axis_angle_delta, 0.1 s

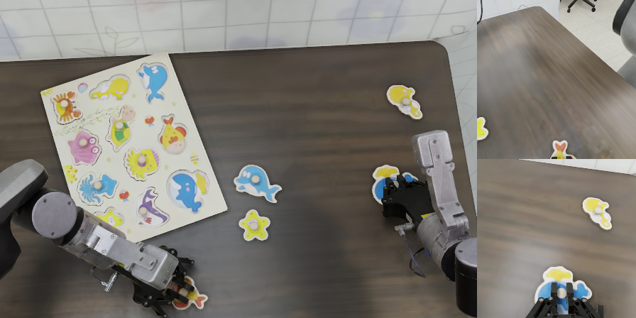R 427 -245 21, 70 12 -71, 16 -99 0, 11. L 291 96 20, -36 -61 -70, -86 51 -1, 11. Camera 163 23 978, 32 -3 -95, -8 -100 0

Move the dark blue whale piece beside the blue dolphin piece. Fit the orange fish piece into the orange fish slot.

right position: 0.0 0.0 1.0; rotation: -0.88 0.44 -0.19 0.1; gripper: 0.1
left position: 0.0 0.1 1.0; rotation: 0.33 0.29 0.90 0.1; gripper: 0.0
